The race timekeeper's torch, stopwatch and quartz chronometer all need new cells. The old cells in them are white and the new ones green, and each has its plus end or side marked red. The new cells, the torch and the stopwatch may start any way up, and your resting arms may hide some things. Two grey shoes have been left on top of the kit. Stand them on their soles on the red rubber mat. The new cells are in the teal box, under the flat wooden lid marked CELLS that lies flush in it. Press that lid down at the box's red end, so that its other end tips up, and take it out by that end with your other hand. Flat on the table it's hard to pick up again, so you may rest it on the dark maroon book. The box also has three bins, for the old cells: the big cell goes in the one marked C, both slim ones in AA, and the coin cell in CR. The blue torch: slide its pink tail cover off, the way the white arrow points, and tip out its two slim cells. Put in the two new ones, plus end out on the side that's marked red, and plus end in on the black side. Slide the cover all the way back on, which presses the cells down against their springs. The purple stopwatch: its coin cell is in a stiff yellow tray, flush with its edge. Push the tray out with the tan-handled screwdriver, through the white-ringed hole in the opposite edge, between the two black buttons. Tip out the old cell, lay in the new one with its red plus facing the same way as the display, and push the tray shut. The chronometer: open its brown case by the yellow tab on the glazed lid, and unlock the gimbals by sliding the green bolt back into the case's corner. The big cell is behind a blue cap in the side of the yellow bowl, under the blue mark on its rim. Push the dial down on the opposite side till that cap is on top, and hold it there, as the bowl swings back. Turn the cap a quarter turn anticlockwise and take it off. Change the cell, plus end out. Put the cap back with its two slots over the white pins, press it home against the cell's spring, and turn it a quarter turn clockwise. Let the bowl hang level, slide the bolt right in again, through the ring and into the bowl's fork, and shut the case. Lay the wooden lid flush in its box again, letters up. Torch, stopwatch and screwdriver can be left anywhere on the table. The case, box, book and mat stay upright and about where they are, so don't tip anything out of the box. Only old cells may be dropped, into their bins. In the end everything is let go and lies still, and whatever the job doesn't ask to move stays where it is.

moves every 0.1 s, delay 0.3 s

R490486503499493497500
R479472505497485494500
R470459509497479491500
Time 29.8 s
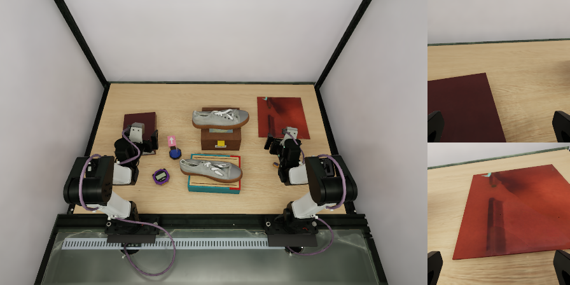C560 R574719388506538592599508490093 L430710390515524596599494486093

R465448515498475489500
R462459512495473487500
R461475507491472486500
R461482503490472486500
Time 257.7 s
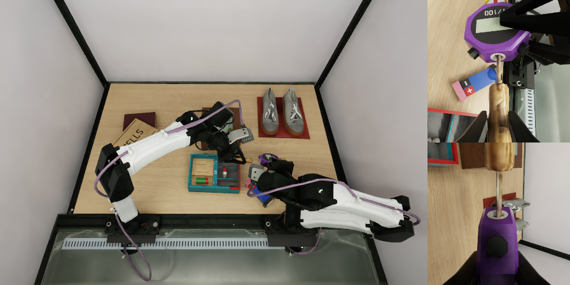C560 R550682336491555583502417555024 L529681337572565475511454412019

R497500500 L511499500
R496500500 L511499501502501497490
R496500500 L511499501502501497490
R496500500 L511499501502501497490
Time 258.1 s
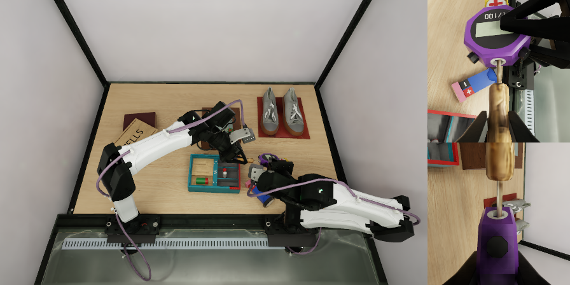C560 R550682336492555583502417556024 L529681337571565475512453412019

R496500500 L511499501502501497490
R496500500 L510499501502501497490
R496500500 L511499501502501497490
R496500500 L510499501502501497490
R496500500 L510499501502501497490
R496500500 L501500499501501498490
R496500500 L491501498501500499490
R496500500 L482500497
R496500500 L473500496
L468499495
R505500500 L465498495
R509502500500501495490 L460499494
R510502500500501495490 L455500493
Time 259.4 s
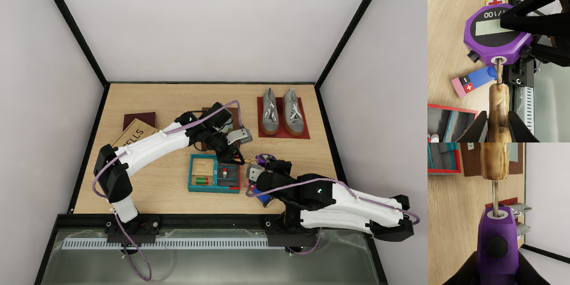C560 R547682336487555582505417556024 L525681337571566476513454412019

R510502500500501495490 L454504504500497502490
R509502500500501495490 L455508516501491503490
R508502499500500495490 L462511522503489504490
R501504503501503502490 L464517528504486506490
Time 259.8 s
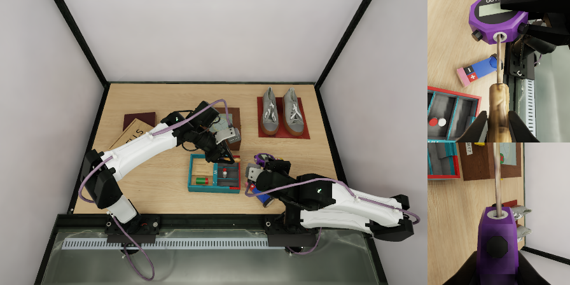C560 R547682336487555583505417556024 L515679337572565477512455411019

R493505506502506509490 L467519529505486506490
R488507509503508513490 L468519529506485506490
R483509511503510517490 L468520532507484505490
R481508513504511520490 L469520533508483504490
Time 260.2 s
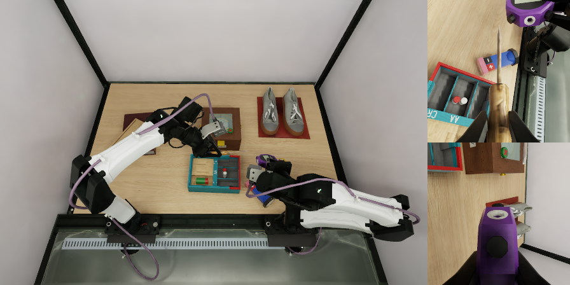C560 R548683336489556582503418557024 L505681346573568489526458413019

R480507514505511521490 L470521534507483504490
R479507514505512522490 L470522536507483504490
R480506514505512523490 L470523537507482504490
R480505514505513523490 L470524536507482504490
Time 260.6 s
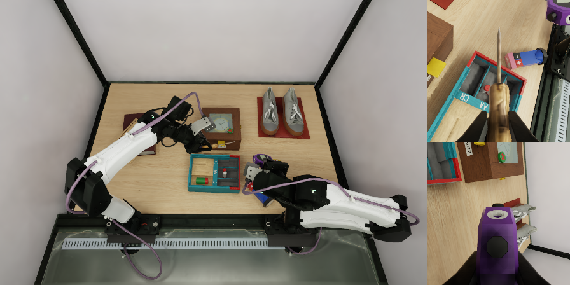C560 R544686338488554583516418555024 L497686355570571504541465415019

R480505514505513523490 L469524535507482504490
R480504514505513524490 L470523536508482504490
R481505514506513524490 L470523537509481504490
R482505514506513524490 L469525537509481504490
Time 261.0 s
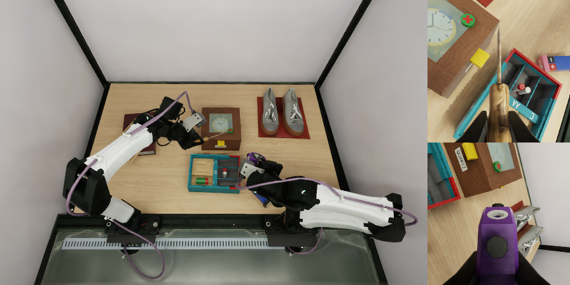C560 R539689340487551585533421552024 L489693366565574519555472422019

R483504514506513524490 L469526538508481504490
R483503515506513524490 L469527539508481504490
R487501512505510520490 L477522530506485503490
R488501512505510520490 L476527528505485503490
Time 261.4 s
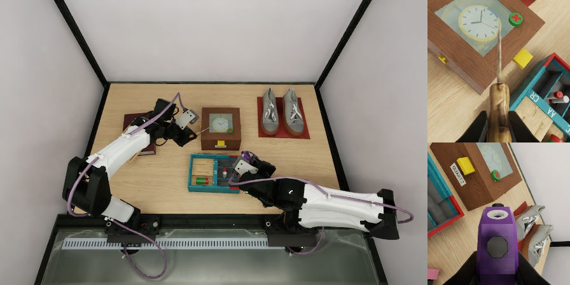C560 R534692343488547587548426547024 L481699376558574535568480430019

R488501511505510520490 L475528528505485503490
R486504513505512522490 L470532533506483504490
R489504511504510518490 L474528527504485503490
R489504511504510519490 L475528527505485503490
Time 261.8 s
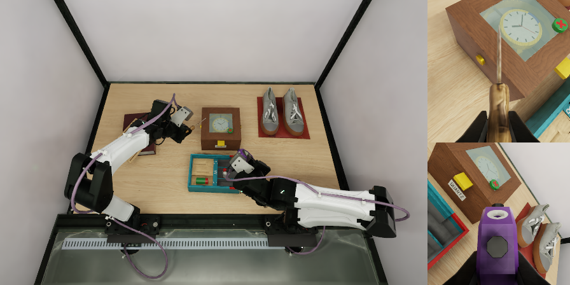C560 R530693346488543589561432541024 L476704385551573547577486438019

R490502511505511520490 L474528528506485503490
R488504512505512521490 L471532532506483504490
R491504510504510518490 L474529525504485503490
R491504510505510519490 L474529524505485503490
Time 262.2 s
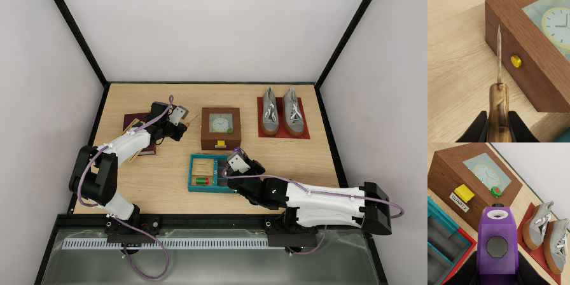C560 R526695348489541591572440536024 L470711393542572555585491447019

R491503510505510520490 L473528525507485503490
R490505512505512521490 L470532529507483503490
R492504510504510518490 L473529523505485503490
R490504512505512522490 L477529517505487502490
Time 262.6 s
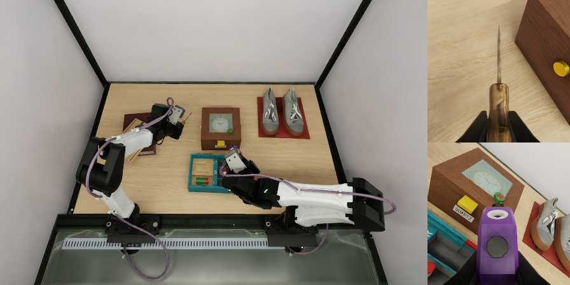C560 R522696350491538592580448529024 L464719401533571563590495457019

R488503513506513524490 L481526513505490501490
R489502512506512522490 L484523509504492501490
R488501512506512523490 L486526504502494501490
R488496512506512525490 L488523501502495501490
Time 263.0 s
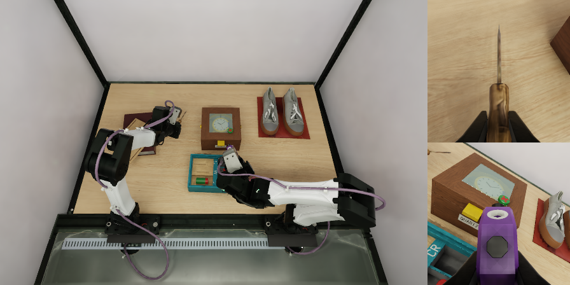C560 R518700352493536593588458522024 L460727407525569568594499466019

R487495513506512525490 L490521499502496500490
R489492511506510521490 L490518497501496500490
R491492510506508519490 L490512497501496500490
R493492508506507517490 L490507497501496501490
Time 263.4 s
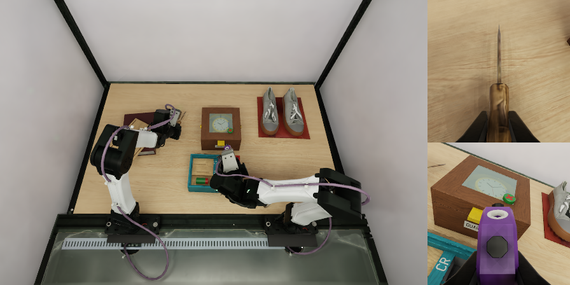C560 R515704355497534594594469514024 L459734409523568569595499469019

R493495508505507515490 L490506497501496501490
R494498508505507513490 L490507496500497501490
R494498508504507513490 L491508495499497501490
R494497507505506513490 L491508495499497501490
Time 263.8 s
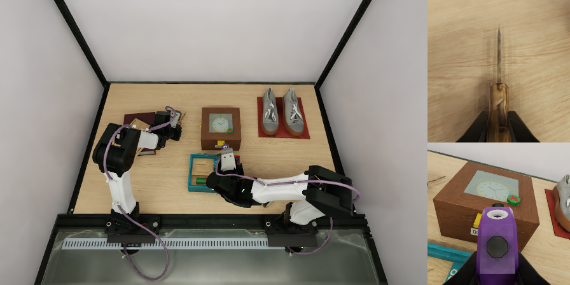C560 R513705356498532595597479510024 L459735409523567570595500469019

R495494507505505513490 L494505498
R496492506504505511490 L497502499
R498492505504504509490
R499492505503504507490
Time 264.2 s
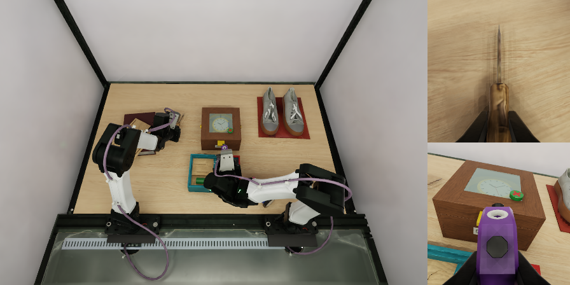C560 R512707357499531595598483507024 L457736408521568571596500471019

R499492505503504506490
R499493505503504506490
R500493504503503505490
R500495502502502504490
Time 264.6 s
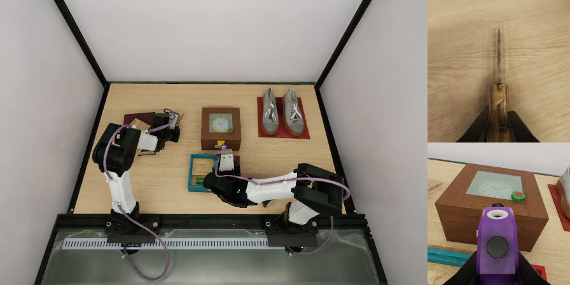C560 R512707357499530595599487506024 L456737408520567571596500472019

R500497501
hold
hold
hold
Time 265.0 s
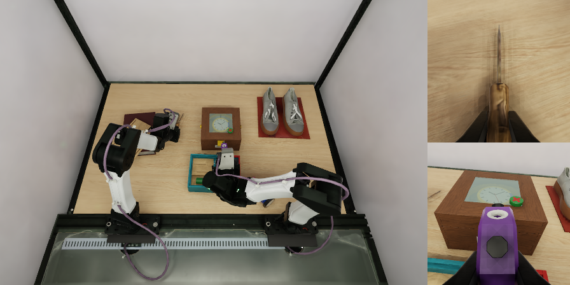C560 R511705358500528596600491502024 L456737408520567571596500472019

hold
R501501500500500503490 L500500500500500500520
R503501500500499507490 L500500500500500500520
R505501500500499511490 L500500500500500500519
R507503499499499513490
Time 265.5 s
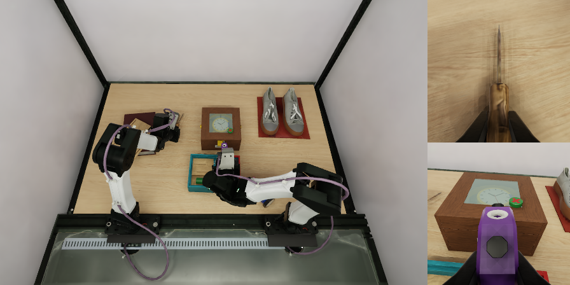C560 R511705358500528596600492502024 L456737408520568571596500472019

R508505497498498512490 L498487493
R505504497498497512490 L496476486
R503505496498497510490 L495467482
R502506496497496508490 L495463485
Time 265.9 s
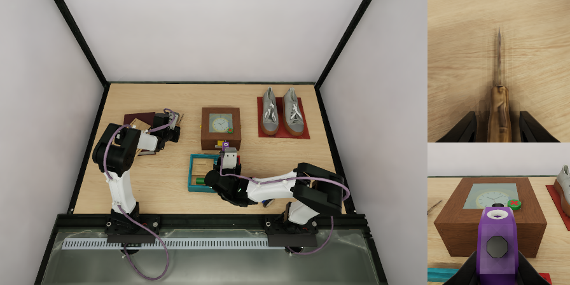C560 R513704359500526597600503500024 L456737407520568571596500472038

R502507496497496510490 L496475490
R504507496497496512490 L496493491497500500500
R505507497497496514490 L496505491495500501500
R505507497497496514490 L497506492495500501500
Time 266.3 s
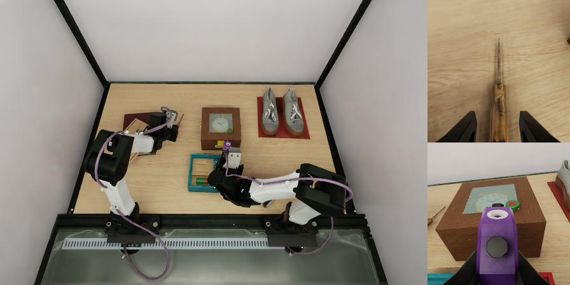C560 R514703359498525597599510499024 L455725405521564574596501472038

R504506497497495515490 L498503495497500501500
R503506496497495515490 L499501496
R502506496498495516490 L499500497
R502506496498495516490 L500499498
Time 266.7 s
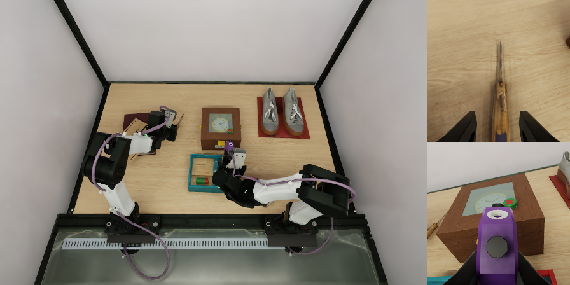C560 R516704360496525597598522498024 L455727404520567572596501472038

R502507496498495516490 L500497499
R502507496498495516490 L500497500
R501506496498494516490 L500497501
R500506495498494516490
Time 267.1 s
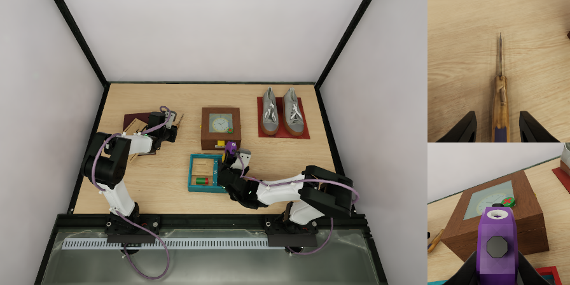C560 R518704360493524597594535498024 L454728403520568570596500473038

R500507495498494516490
R500506495498494517490
R500506496498494517490
R500507496498494516490
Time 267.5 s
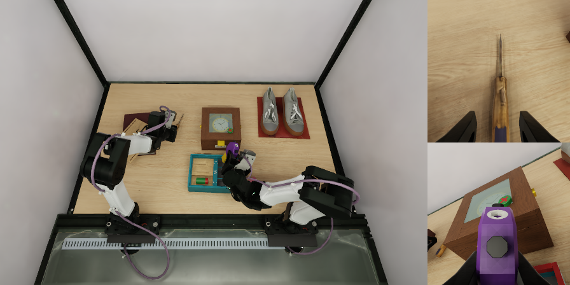C560 R520705360489523597588547498024 L454727403520568571596501473038

R499507496498494516490
R499508495498494515490
R499510495498494515490
R500511495498493514490
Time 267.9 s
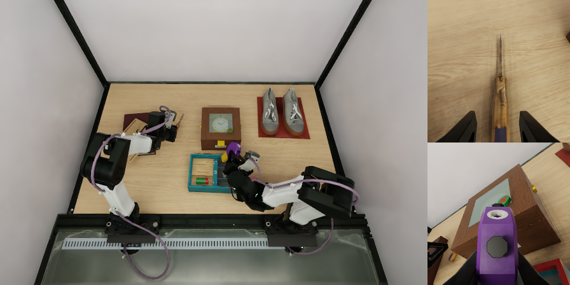C560 R521705360486521597580560498024 L454727403520568571596501473038

R499510495498493510490
R497507495498493507490
R495505495498493504490
R495507495498493501490
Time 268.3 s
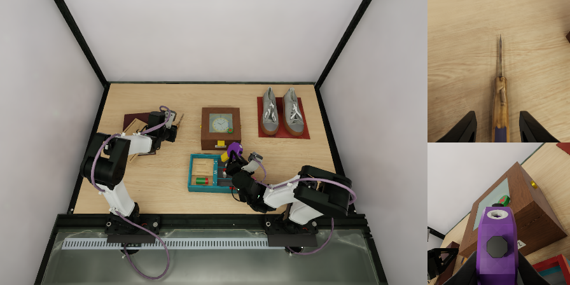C560 R523706360484519597571570498024 L454727403520568571596501473038

R496508495498494500490
R497508495498494499490
R497508495498495499490
R497506496498496499490
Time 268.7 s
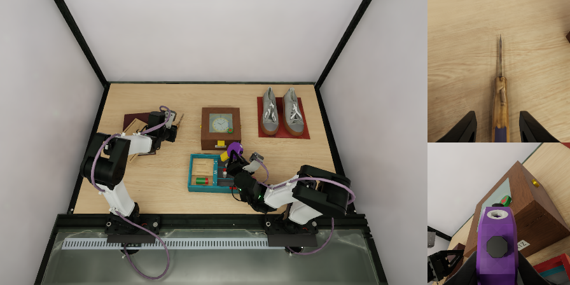C560 R523706360482518597568573499024 L454727403520568571596501473038

R498503498
R498501499
hold
hold
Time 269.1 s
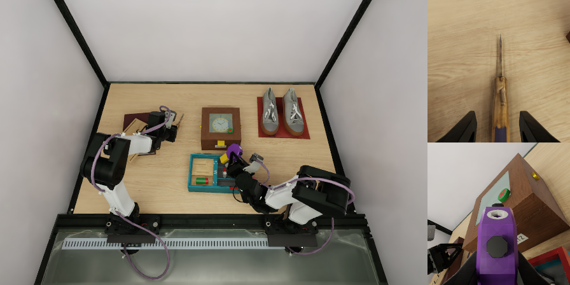C560 R522707359478519596568573501024 L454727403520568571596501473038

hold
R499489497501496494490
R498478495502492490490
R496477492503487484490
R494483491504484479490
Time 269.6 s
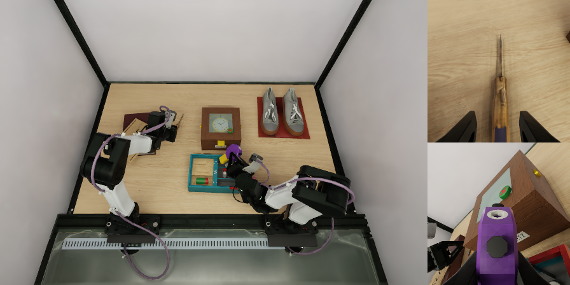C560 R522708359477520595568573501024 L454727403520568571596501473038

R492498491504482473490
R491507490504481469490
R491507489505480470490
R492505488507479472490
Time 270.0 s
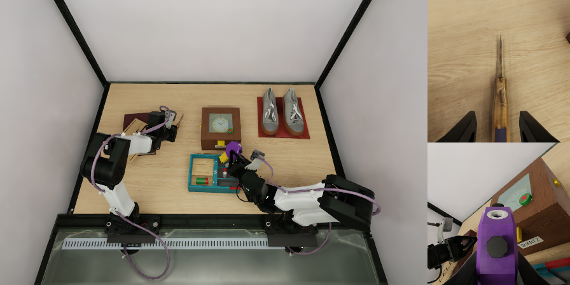C560 R520699356467518593574566513024 L454727403520568571596501473038

R492504488508479474490
R492504488509478475490
R490503487511478476490
R490502487512477477490
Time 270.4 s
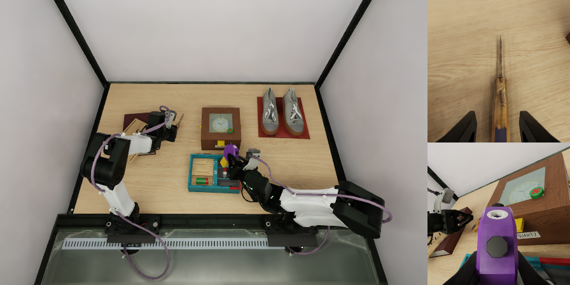C560 R518700353454523586584544533024 L454727403520567571596501473038

R489502486513477477490
R490501487514477478490
R489500486516476480490
R490500486516476481490
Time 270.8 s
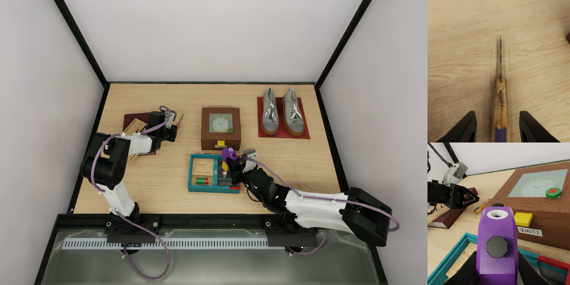C560 R516701350444525579583526550024 L454727403520567571596501473038

R490500487516478484490 L511490498498504501500
R490497487515480486490 L521479495497508502500
R490496488514481489490 L531469493495511504500
R493495491511486492490 L529468496497510503500
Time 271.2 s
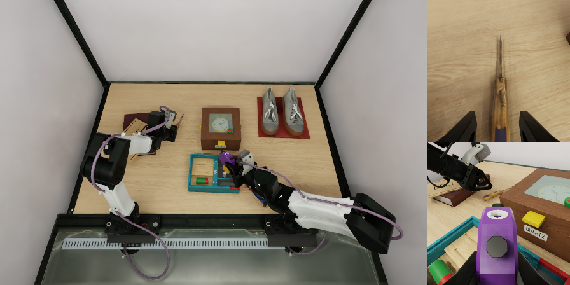C560 R514702346434527570574505567024 L454727403520568571596501473038

R494494492512487493490 L534466493497512503500
R494495491512487493490 L532472489494512504500
R494495491513485493490 L537472486492514506500
R495495493511488495490 L531475488494512504500
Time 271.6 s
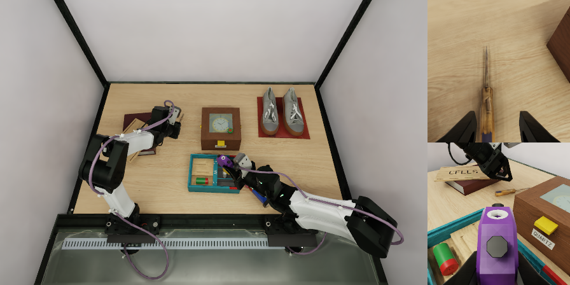C560 R513703344428528563564491576024 L461719403524569569594502466038

R494494493512488495490 L533475486493513504500
R493494491513487495490 L533479483492514505500
R493493491515485495490 L540475483491516506500
R495493494512488497490 L534481485493514505500
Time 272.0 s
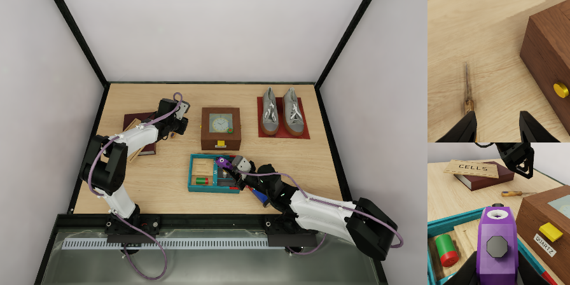C560 R512704342423528558555481582024 L470712402527572563590504456038

R494492493513488497490 L535491482490514506500
R492491492514486497490 L535500480488515508500
R491491491516485497490 L540499480487516509500
R492491492518484497490 L546495479488519508500
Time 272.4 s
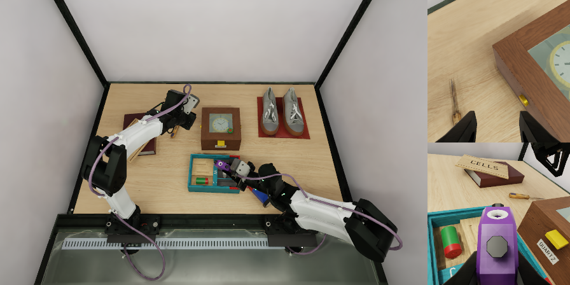C560 R512705340419528551543470585024 L481702401532575558583506445038

R491490491519483498490 L548495477488520508500
R491489491519483498490 L543498477488518508500
R491488490520483499490 L542505476487518509500
R491488489520482499490 L542510474487519510500
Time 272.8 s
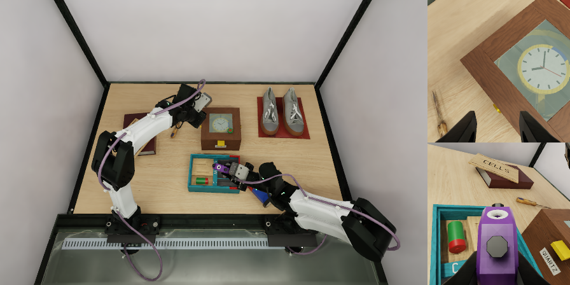C560 R511706338415528545532460586024 L493699399536580549575507434038

R492488490520483500490 L540511475487518510500
R492489490520483500490 L540515474487519510500
R491489489521483501490 L540518473487519510500
R492489489520484501490 L538518473487519509500
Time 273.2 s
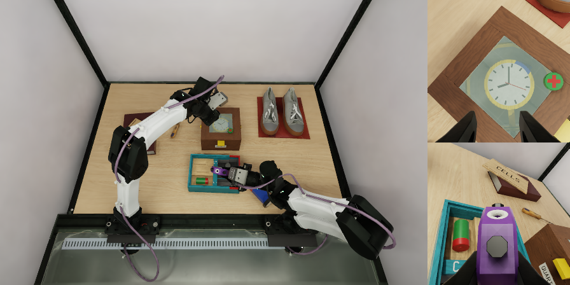C560 R509706336411527536518448583024 L507698398537584538563507423038

R492489488522482501490 L524516474489514508500
R492489487525480502490 L510512476490509506500
R491490487527479502490 L498508478492505505500
R490490486528478503490 L499502484494504503500
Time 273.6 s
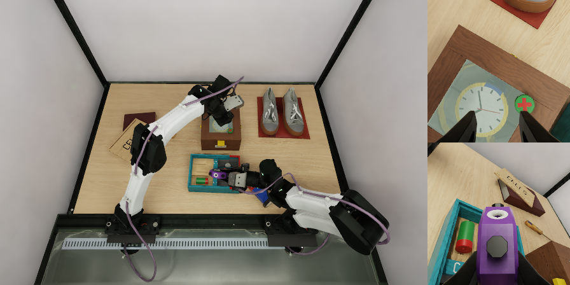C560 R508706334407524528506437577024 L520701396537589528551506414038

R490488485530477504490 L500500487496504502500
R490486486531477506490 L501500488496503501500
R490485486531478507490 L502501490496503501500
R490484487531478508490 L501502492497502501500
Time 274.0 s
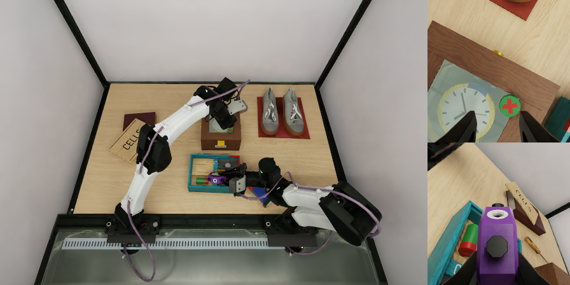C560 R507708331404522515492424564024 L519703392535591523548504412038

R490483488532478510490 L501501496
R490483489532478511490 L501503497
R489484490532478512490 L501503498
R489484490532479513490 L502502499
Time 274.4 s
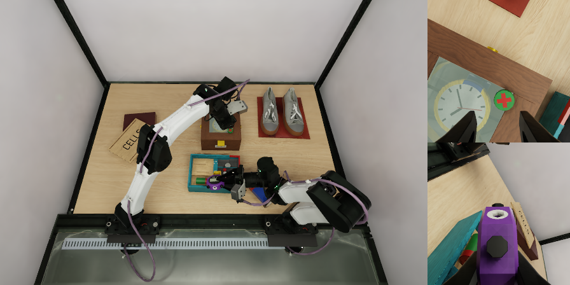C560 R506710327402519501484412544024 L519702391535592520547502411038

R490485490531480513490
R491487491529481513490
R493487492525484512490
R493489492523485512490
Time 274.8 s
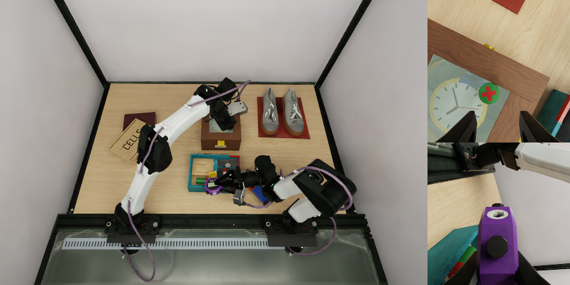C560 R504710325402514488484403520024 L519703390534592519546501411038

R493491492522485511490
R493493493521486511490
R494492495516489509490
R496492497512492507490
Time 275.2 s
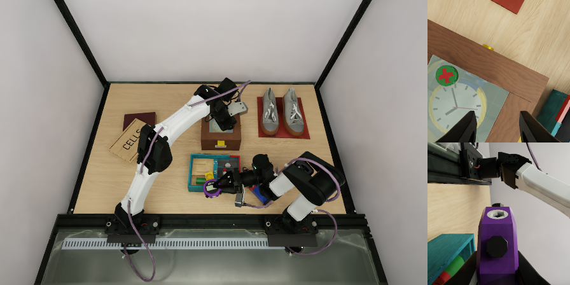C560 R502710323403509478490400500024 L519703390534592519546501411038

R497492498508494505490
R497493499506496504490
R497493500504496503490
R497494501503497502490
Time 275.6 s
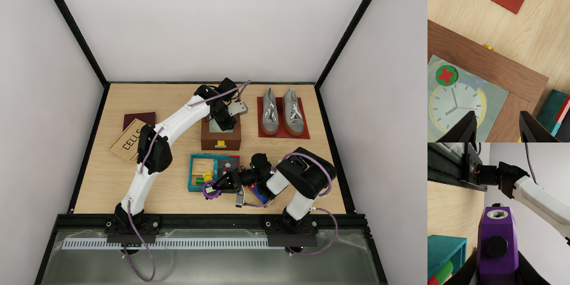C560 R502710322404507473496401489024 L519703390534592519546501411038

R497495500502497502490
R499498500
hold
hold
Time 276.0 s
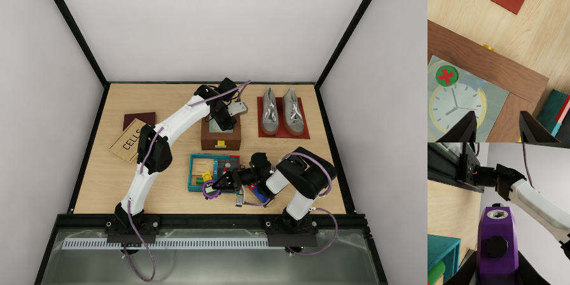C560 R501708322405506471499401485024 L519703390535592519546501411038

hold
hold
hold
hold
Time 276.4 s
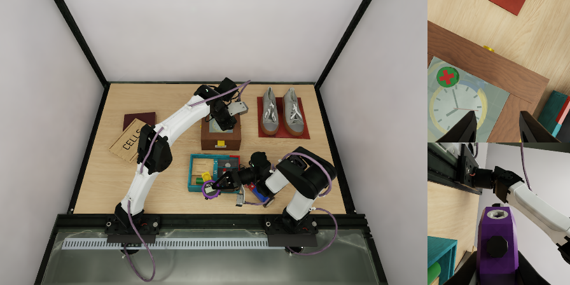C560 R501708322405505469499401485024 L520703390535592519546501411038

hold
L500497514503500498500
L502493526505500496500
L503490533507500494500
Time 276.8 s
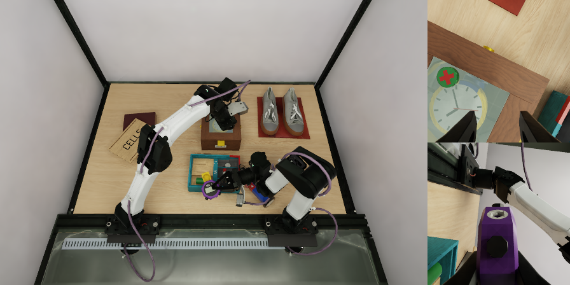C560 R501709322405505469499401486024 L520703390535592519546501411038

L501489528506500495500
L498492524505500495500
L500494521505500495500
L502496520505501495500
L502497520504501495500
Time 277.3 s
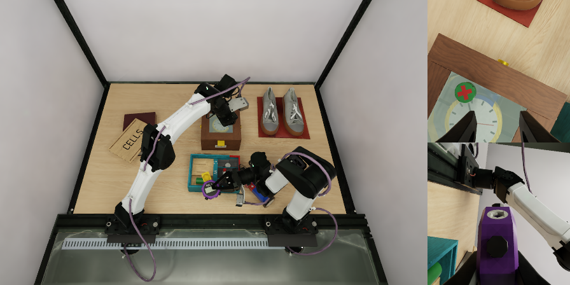C560 R501708322405505469499401485024 L521703397537590524547504412038

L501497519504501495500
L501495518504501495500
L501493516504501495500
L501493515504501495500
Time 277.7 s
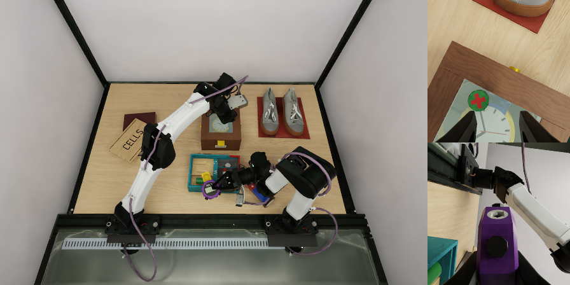C560 R501708322405505469499401485024 L521704402539588526546506412038

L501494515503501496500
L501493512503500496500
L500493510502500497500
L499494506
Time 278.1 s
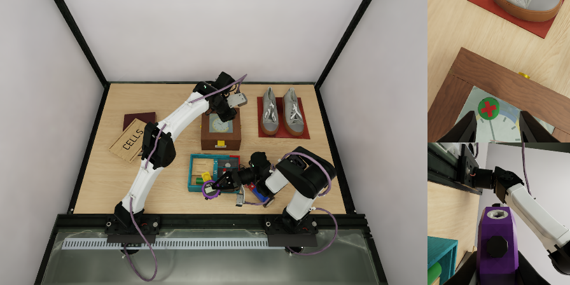C560 R501708322405505469499401485024 L522704405541587528546507412038

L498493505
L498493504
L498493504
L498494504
